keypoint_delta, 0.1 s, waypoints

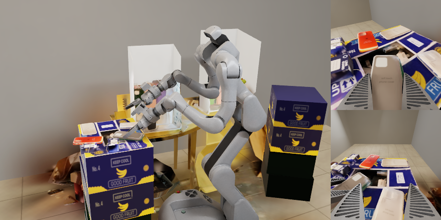R -234 698 1893, -78 53 -33, -39 1 92, 119. L -230 784 1719, -73 66 18, 24 0 97, 84. Base. Camera 815, 0 34 94, 100 0 0

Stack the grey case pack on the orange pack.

R499499499500503503502502504 L498499498499501490504501511 B500500500
